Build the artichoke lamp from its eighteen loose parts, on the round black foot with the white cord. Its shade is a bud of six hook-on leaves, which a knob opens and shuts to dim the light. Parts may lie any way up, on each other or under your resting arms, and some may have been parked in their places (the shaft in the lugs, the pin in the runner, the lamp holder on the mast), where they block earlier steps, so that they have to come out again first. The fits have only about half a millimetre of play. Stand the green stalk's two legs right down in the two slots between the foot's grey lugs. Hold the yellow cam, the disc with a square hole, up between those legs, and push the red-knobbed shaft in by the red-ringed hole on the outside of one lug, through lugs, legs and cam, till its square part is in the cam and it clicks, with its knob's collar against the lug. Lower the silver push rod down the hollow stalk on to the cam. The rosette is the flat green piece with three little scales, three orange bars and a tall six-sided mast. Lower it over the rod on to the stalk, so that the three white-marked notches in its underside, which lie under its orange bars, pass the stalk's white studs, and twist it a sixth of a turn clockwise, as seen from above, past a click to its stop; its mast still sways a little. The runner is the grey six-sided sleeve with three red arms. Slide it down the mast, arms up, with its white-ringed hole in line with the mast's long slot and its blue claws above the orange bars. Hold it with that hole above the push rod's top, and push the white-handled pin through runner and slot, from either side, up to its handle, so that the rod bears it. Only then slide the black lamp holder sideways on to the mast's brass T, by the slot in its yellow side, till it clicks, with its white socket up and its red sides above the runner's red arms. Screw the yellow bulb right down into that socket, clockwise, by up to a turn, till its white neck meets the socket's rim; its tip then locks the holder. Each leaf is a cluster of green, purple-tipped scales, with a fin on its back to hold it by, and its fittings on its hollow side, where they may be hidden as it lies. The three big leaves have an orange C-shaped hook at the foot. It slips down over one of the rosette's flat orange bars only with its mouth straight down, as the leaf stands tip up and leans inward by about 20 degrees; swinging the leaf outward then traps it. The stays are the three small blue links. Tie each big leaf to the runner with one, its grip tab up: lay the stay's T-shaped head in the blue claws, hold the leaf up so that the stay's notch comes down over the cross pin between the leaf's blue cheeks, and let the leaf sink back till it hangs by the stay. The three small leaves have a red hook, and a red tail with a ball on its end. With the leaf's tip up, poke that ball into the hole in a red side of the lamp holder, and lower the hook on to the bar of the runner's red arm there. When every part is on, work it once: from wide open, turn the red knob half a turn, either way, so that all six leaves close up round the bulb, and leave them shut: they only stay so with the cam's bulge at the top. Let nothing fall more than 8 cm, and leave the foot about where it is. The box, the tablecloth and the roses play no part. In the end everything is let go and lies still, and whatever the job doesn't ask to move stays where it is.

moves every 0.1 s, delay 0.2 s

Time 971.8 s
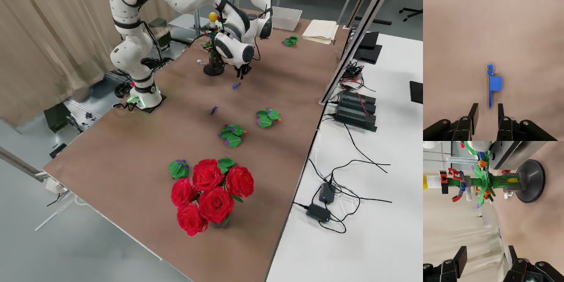C553 R503652521456543579518590461060e436557482 L549703533489599487432502573028e574603656

L501500502
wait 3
L500508501
L500516499
L499523498
L499526496
L499523494
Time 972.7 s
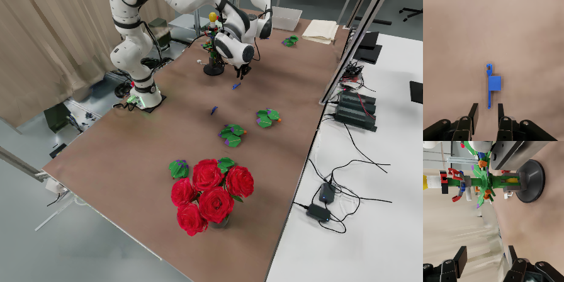C553 R503652521456543579518590461060e436557482 L549705534489599488432502573028e574604656

L500520493
L500516492
L501514491
L502509490
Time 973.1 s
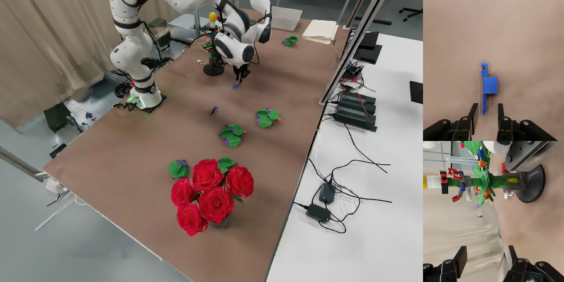C553 R503652521456543579518590461060e436557482 L548711535488599488432500574028e574607655

L502509489
L503510489
L503512489
L502512489
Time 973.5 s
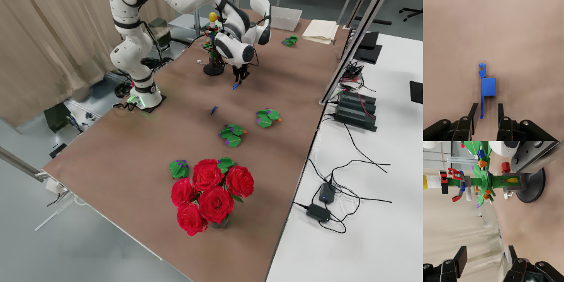C553 R503652522456543579518590461060e436557482 L547714535488599488432500574028e574609655

L502510489
L502507490
L503505490
L504504490
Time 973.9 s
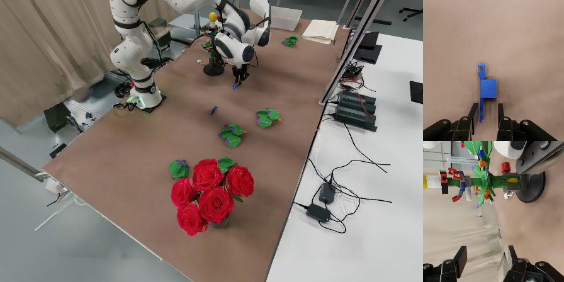C553 R503652522456543579518590461060e436557482 L547716534488599488432500574028e574610654

L504503490
L504503491
L503504491
L503504491
L503504491
L503504491
L503504491
L504504491
L502503492
L501502494
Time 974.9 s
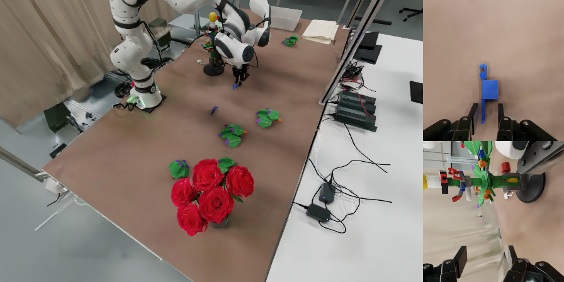C553 R503652522456543579518590461060e436557482 L547716533489599488432501573028e573610653

L501502496
L502501498
L502501498
L502501498
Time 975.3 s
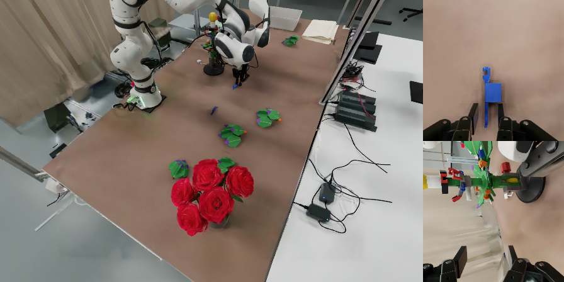C553 R503652522456543579519590461060e435557482 L547716532489599488432502573028e572611653

L501501498
L501501499
L501501499
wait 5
L499500499500500501472
L499500500500500501472
L499500500500500501473
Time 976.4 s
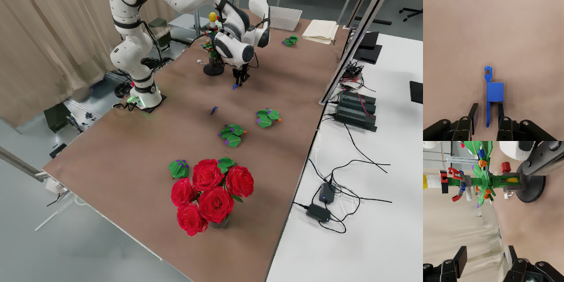C553 R502652521456543579519590461060e435557482 L548716532490599487432502573027e572611653

L499500500500500501490
hold
hold
hold
